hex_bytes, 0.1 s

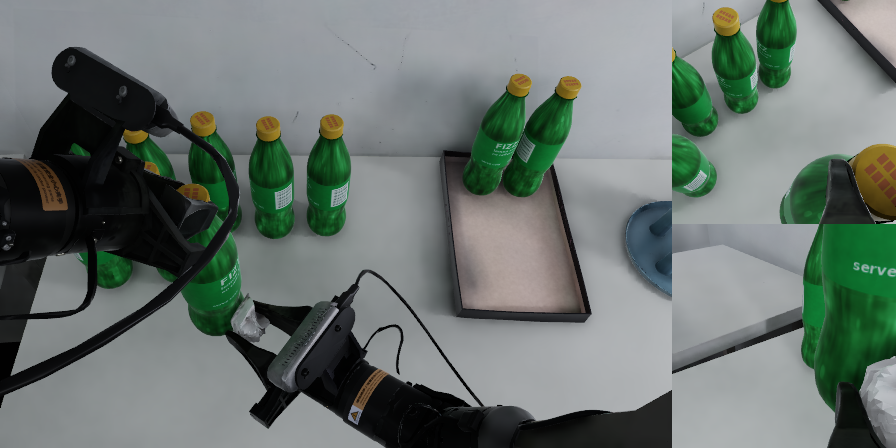R -63 547 241, -82 18 55, 55 -1 83, 33. L -100 364 260, 43 72 54, 80 -3 -60, 28. Camera 721, 4 83 56, 100 -5 0

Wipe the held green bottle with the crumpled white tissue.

8047FF8007F180D7F7BE0800800800800800800FFF
